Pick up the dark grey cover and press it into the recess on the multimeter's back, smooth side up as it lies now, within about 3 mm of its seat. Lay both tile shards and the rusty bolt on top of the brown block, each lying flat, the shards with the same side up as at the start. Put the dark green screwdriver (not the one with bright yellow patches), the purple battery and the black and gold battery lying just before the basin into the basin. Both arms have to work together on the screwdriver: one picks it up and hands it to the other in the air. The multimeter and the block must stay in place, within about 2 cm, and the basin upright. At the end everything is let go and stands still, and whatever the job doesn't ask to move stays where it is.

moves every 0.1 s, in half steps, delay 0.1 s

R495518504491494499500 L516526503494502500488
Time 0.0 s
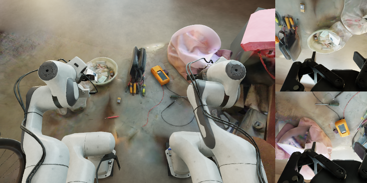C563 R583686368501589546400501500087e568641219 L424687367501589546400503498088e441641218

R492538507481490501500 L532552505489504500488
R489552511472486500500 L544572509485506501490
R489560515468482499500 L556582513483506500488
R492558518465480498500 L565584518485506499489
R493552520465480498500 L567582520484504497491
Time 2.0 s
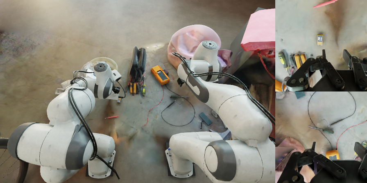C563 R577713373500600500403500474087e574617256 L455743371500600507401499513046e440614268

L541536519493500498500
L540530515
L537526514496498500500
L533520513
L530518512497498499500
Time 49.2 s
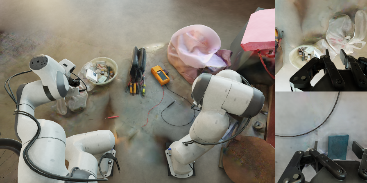C563 R621780343498600499583502556080e573619309 L405701361497597524401502483031e445629231

R508496510e483504511 L484482487504506505500
R506498504e485504510 L486486490503506503500
R504500499 L487488494503504503500
L489490498
L489492498501504504500
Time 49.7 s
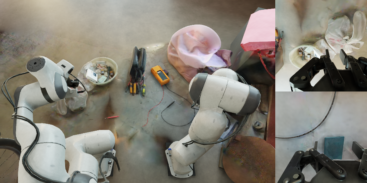C563 R622779344500600500582500557080e571619310 L405699359497597525401502484031e446631229

L489492500501504504500
L491492499
L494492500
L496494501
L499496503
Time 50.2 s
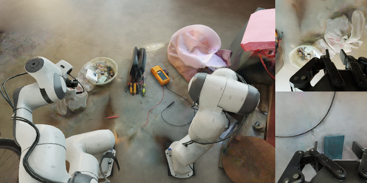C563 R623779344501600500583500556080e571619311 L403699359497597526401501485031e447631229

L499498503
L501498502
hold
hold
hold
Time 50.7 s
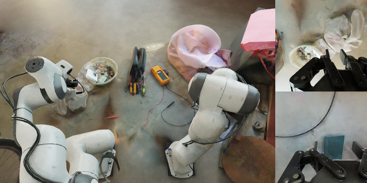C563 R623779344501600500583500556080e571619311 L403698359496597526401500486031e447631229

hold
hold
R498500501501500502486
R498500501501500502486
R498500501501500502481
R498500501501500502491
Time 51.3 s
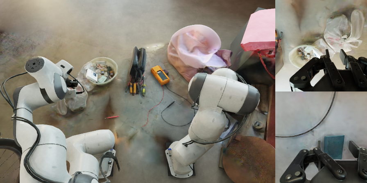C563 R623779344500600500582500557066e571619311 L403698359496597526401500486031e447631229

R498500501501502502485
R498500501500502500493e488504509
R498502501500500500488e486504509
R498502501500500500494
R502502499498500501460
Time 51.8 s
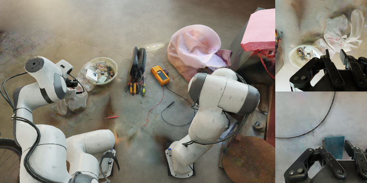C563 R622779344500600501583500556047e571619310 L403698359496597526401500486031e447631229

R504502499497500499460
R504502499497500499460
R504502499497500499460
R504502499497500499460
R504502499
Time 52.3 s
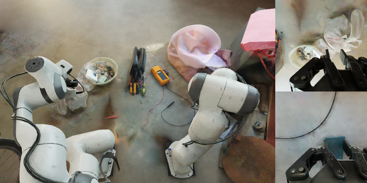C563 R622779344499600501583500556042e571619310 L403698359496597526401500486031e447631229

R504502499
R504502499
R504502499
R504502499
R504502499
R504502499
R504502499
R504502499
R504502499
R504502499
R504502499
R500466500497496499490
R496432501497492499490
R470424516497480499490e369492442
R440424527497472499490e345500439
R421428534497462497490e331510437
R406434540496456495490e328516434
